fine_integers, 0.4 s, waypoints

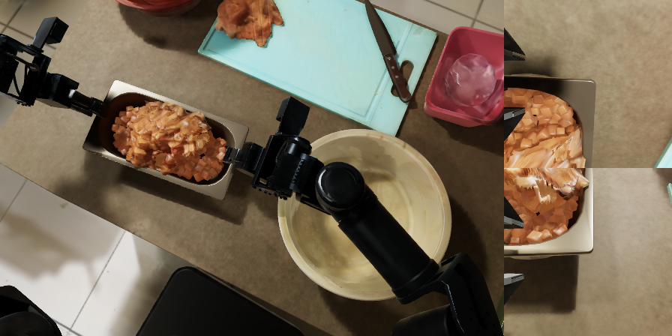R 408 158 78, 3 51 -86, 14 -86 -50, 46. L 358 491 78, 19 -48 -86, 15 -85 51, 47. Camera 224 25 902, 22 12 -97, 49 -87 0
40845,15827,7809,-26059,-1742,-874,4629,35817,49118,7772,26024,2618,2003,4694

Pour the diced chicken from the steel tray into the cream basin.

40636,16629,6531,-26052,-1762,-812,4508,36002,48520,6591,26050,2615,1965,4548
